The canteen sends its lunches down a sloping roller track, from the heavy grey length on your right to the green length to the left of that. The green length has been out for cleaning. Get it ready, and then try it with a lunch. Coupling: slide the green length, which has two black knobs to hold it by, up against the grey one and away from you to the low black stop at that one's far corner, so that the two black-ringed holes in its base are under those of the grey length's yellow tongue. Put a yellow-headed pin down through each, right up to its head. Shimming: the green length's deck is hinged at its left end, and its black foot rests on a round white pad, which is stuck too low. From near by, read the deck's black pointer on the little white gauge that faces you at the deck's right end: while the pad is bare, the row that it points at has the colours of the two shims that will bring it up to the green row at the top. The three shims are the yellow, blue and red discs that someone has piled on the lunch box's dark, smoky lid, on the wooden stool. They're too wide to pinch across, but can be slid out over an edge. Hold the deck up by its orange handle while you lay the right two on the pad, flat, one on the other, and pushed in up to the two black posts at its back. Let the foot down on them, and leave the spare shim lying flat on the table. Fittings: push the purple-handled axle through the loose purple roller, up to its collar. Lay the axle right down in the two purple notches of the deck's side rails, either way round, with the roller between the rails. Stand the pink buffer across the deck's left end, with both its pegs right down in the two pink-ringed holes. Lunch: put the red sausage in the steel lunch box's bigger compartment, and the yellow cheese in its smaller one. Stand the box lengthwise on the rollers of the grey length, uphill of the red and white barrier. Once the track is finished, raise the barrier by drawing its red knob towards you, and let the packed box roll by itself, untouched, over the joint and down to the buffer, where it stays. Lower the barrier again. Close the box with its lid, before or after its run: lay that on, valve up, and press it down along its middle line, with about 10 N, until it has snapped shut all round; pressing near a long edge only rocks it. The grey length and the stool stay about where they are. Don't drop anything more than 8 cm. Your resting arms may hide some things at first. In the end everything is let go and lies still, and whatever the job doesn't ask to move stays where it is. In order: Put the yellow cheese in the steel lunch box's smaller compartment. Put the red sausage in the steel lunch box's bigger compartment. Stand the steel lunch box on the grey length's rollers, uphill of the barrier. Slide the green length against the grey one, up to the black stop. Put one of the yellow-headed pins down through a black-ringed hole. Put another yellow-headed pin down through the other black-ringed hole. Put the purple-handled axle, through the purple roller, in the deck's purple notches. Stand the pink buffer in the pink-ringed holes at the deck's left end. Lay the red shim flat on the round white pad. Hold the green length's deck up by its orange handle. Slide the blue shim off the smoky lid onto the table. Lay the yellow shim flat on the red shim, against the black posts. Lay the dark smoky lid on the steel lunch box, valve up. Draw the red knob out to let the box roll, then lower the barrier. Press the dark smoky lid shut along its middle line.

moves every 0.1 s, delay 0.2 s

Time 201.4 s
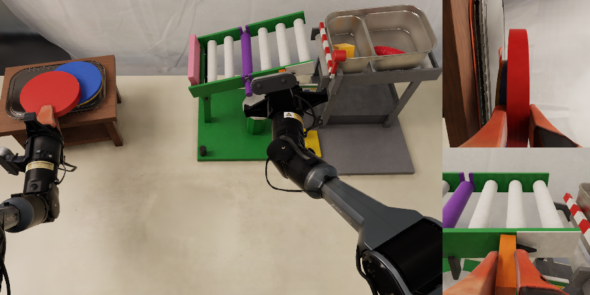C559 R534655380505525597596471503015 L405667366482504598501400504016

R500502500 L511478473505501500490
R500502500 L517475478507503500490
R500502500 L525472480508506500490
R500502500 L532469478509508500490
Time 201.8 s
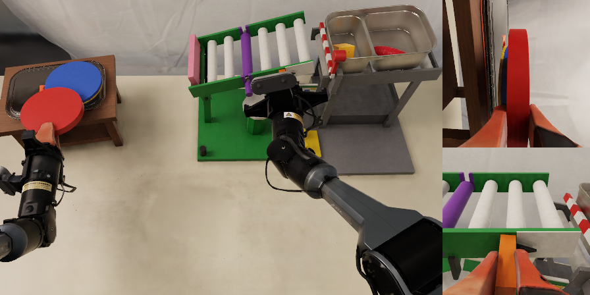C559 R534655380505525597596471503015 L410665354485507599501400508016

R500502500 L524472484509506500490
R500502500 L528477489508507500490
R500502500 L534480491507509500490
R500502500 L541481491507511500490
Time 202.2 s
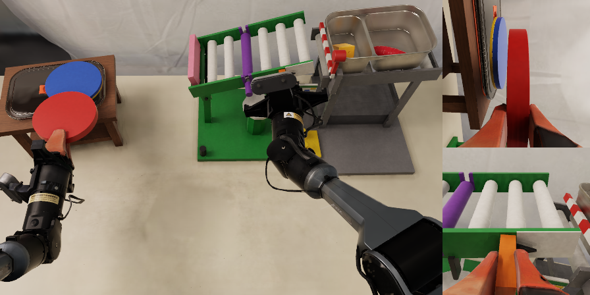C559 R534655380505525597596471503015 L419661348493505600502400505016

R500502500 L531481493507508499490
R500502500 L532483495507508499490
R500502500 L535484496507509499490
R500502500 L541485496507511499490
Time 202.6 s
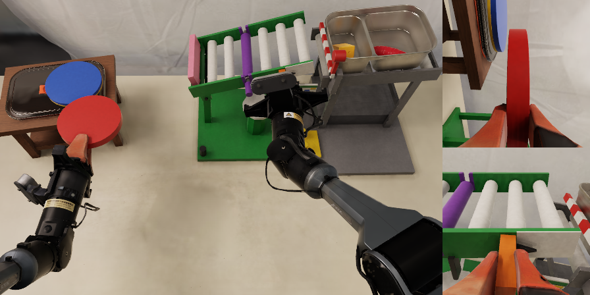C559 R534655380505525597596471503015 L432661346505506600502400505016

R500502500 L530484497507508499490
R500502500 L530487499506508499490
R500502500 L535489500505509498490
R500502500 L541490500505510498490
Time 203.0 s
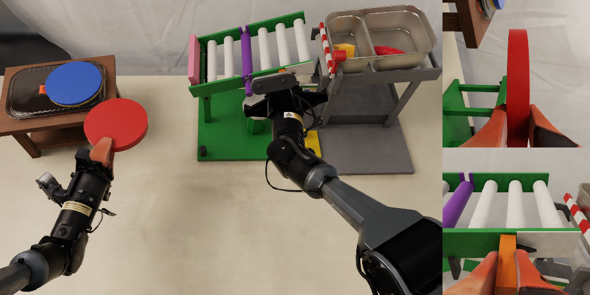C559 R534655380505525597596471503015 L444661344517505598503400505016

R500502500 L533487502506508498490
R500502500 L532487503507507498490
R500502500 L535487504507508497490
R500502500 L541488504506509497490
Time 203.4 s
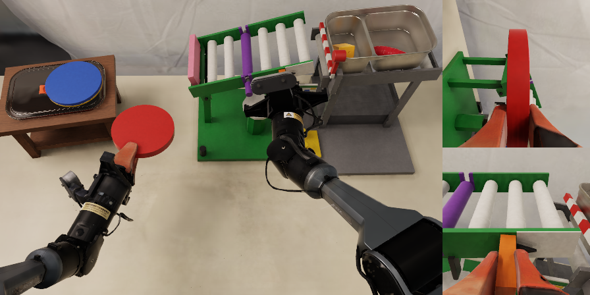C559 R534655380505525597596471503015 L456664343529508596504400507016

R500502500 L532486504506507497490
R500502500 L532487505506506497490
R500502500 L536490506506507497490
R500502500 L541492508506508496490
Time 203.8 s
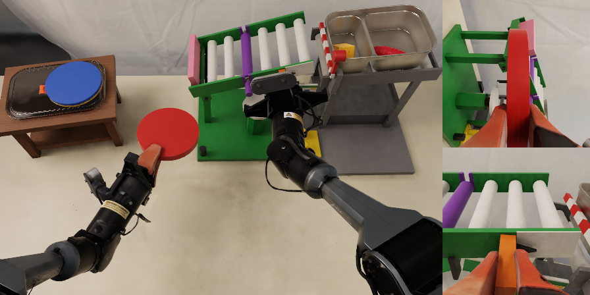C559 R534655380505525597596471503015 L468667343538508592505400507016

R500502500 L532489507506506496490
R500502500 L531490509506505496490
R500502500 L534492511506505496490
R500502500 L537495513506505496490
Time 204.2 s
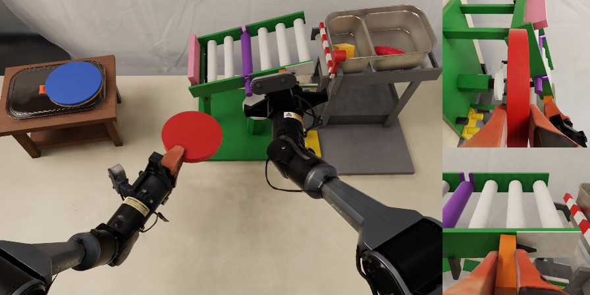C559 R534655380505525597596471503015 L479670345546510588506400508016

R500502500 L530492510506504496490
R500502500 L525491510506503495490
R500502500 L521489511507502495490
R500502500 L519488512507501495490
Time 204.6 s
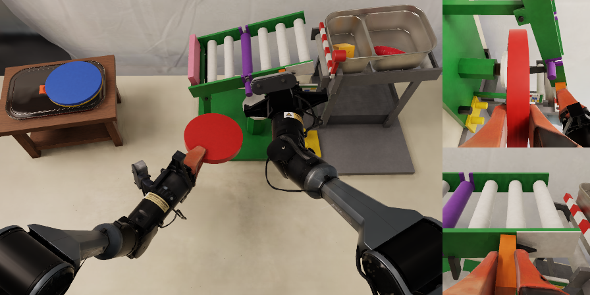C559 R534655380505525597596471503015 L490675347552511585507401508016

R500502500 L517487511507501495490
R500502500 L515486509507500495490
R500502500 L512484508506500495490
R500502500 L510483507506500495490
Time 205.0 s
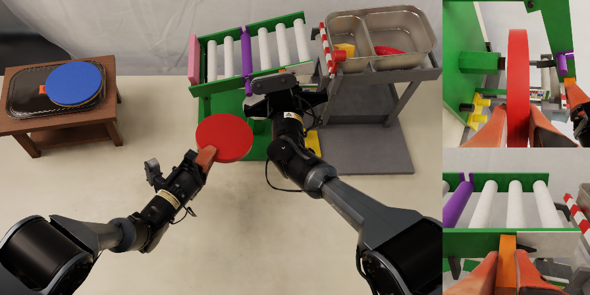C559 R534655380505525597596471503015 L495679350554510584507401508016

R500502500 L508482508506499495490
R500502500 L508483508506500495490
R500502500 L509484508506500495490
R500502500 L507483507506499495490
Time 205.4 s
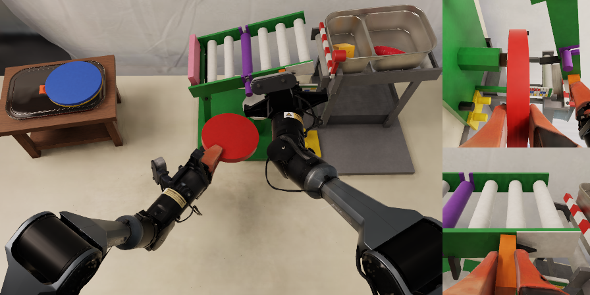C559 R534655380505525597596471503015 L498680351555510583507401507016

R500502500 L505481505506499495490
R500502500 L503479504506499495490
R500502500 L502479505506499495490
R500502500 L501478505506499495490
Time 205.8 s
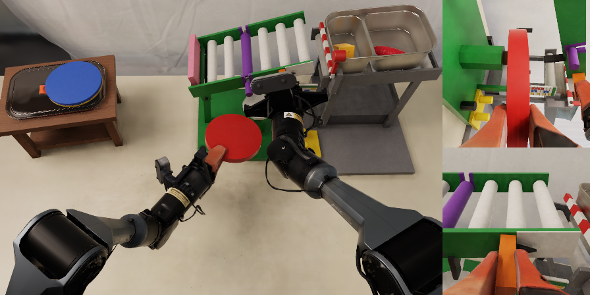C559 R534655380505525597596471503015 L500681352556510582507401507016

R500502500 L501478505506499495490
R500502500 L501481504505499496490
R500502500 L500486502504499497490
R500502500 L500491501502499498490
